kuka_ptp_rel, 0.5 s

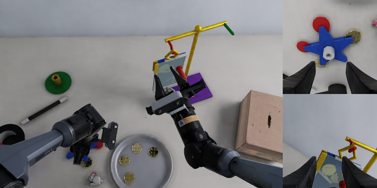R joints 41 94 -39 31 -56 -43, 370 -53 273, 93 35 3, 31 -86 41, 41. L joints -36 100 -52 18 58 50, 243 200 79, 5 31 -95, -99 11 -2, 48. Camera 2 -2 862, 47 2 -88, 2 -100 -1

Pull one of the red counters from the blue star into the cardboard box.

R: PTP_REL {A1 -0.02, A2 0.10, A3 0.05, A4 -0.07, A5 -0.16, A6 0.11}
R: GRIP(40.1)
L: PTP_REL {A1 -0.14, A2 -0.05, A3 0.26, A4 0.26, A5 -0.31, A6 -0.15}
L: GRIP(48.2)
